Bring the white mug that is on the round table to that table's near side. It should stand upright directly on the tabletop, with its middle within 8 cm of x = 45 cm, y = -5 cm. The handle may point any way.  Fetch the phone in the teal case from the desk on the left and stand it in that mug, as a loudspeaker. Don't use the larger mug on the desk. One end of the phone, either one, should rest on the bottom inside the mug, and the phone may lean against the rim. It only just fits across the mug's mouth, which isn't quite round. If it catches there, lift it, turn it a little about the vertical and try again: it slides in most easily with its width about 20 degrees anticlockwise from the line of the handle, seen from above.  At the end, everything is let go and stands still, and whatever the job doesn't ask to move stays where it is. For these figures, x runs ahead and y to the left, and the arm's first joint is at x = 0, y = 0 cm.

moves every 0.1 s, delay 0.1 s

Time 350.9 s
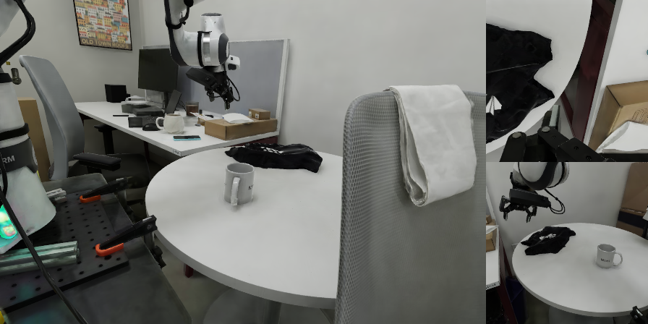C520 R476538518507589544426475562088e453435384

R460565550493504486500e460549566
R459560547494503484500e454548561
R458553546496502482500e449547555
R457545544499501480500e446546548
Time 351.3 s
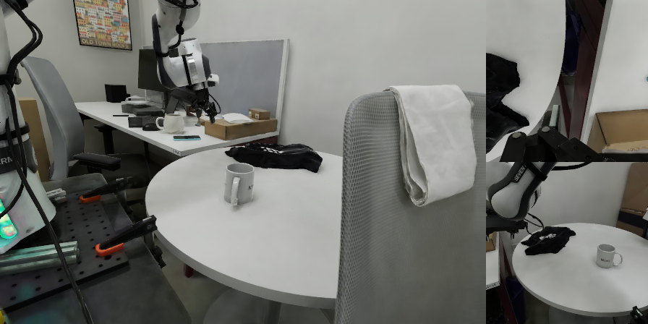C520 R460556531517591538424487564088e442447402

R456538543501499479500e444545542
R455531541503498479500e443543535
R455524539505498479500e444542529
R455517538507497480500e447540523
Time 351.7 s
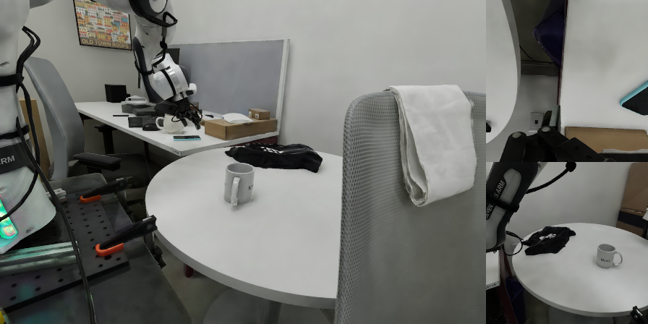C520 R443567542531587538421501562088e426457414

R456512535508497481500e450537518
R459508532508496482500e454535514
R463505529508496484500e460532510
R468503525508496486500e466529507
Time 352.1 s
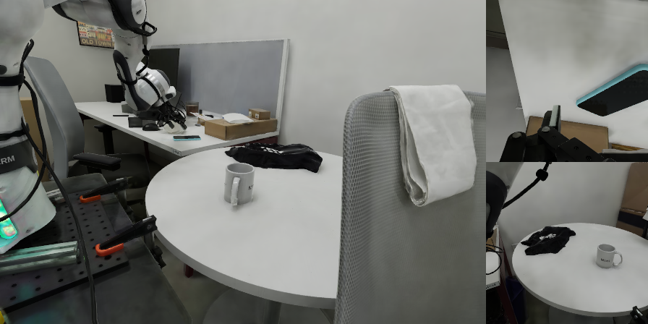C520 R426569551542579545419510558088e411464420

R474502521508497488500e473525505
R483502517507498490500e480522503
R492502512506499493500e487518502
R501503508504500494500e494514502
